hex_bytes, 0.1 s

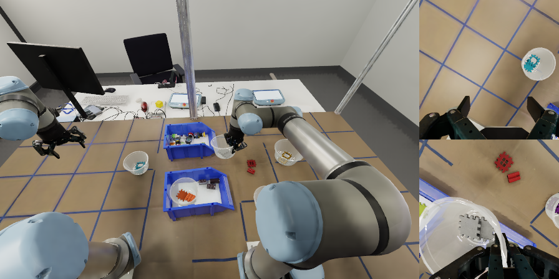R 114 677 542, -6 99 -10, 67 -4 -74, 7. L -568 552 438, -2 100 4, 82 0 58, 90. Camera 901, 0 74 68, 100 0 0

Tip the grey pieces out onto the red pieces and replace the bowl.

8DC90882B7E281D96FED6800800800800800800000
